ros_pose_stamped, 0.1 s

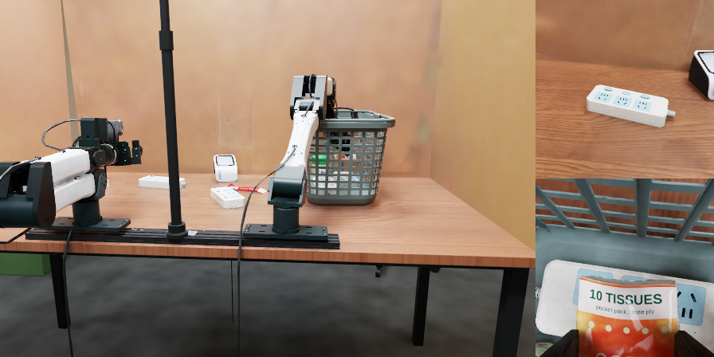R 505 -428 143, 17 -45 -88, -97 -21 -8, 45. L 242 249 177, 100 1 -10, 2 -100 8, 97. Camera -954 -287 381, 97 8 -22, 9 -100 0
right_pose: {position: {x: 0.5047, y: -0.4280, z: 0.1430}, orientation: {x: 0.749, y: -0.615, z: 0.213, w: 0.123}}
right_gripper: {position: 0.0451}
left_pose: {position: {x: 0.2420, y: 0.2491, z: 0.1768}, orientation: {x: 0.740, y: 0.035, z: 0.671, w: 0.022}}
left_gripper: {position: 0.0974}

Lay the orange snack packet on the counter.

right_pose: {position: {x: 0.4992, y: -0.4042, z: 0.2259}, orientation: {x: 0.742, y: -0.608, z: 0.267, w: 0.090}}
right_gripper: {position: 0.0438}
left_pose: {position: {x: 0.2420, y: 0.2491, z: 0.1771}, orientation: {x: 0.739, y: 0.035, z: 0.672, w: 0.022}}
